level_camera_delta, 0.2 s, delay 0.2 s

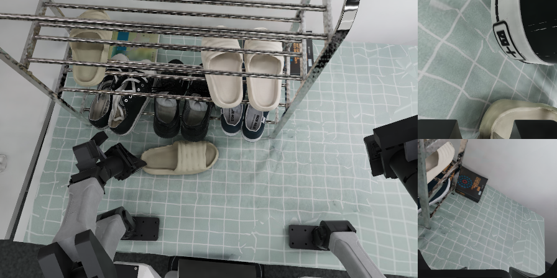R 378 561 159, 6 59 81, 89 -40 23, 56. L -220 893 184, 37 77 52, 72 -59 36, 15. Camera 915, 0 96 30, 100 0 0

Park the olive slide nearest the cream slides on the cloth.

R500500500500500500501 L517508482491493499485
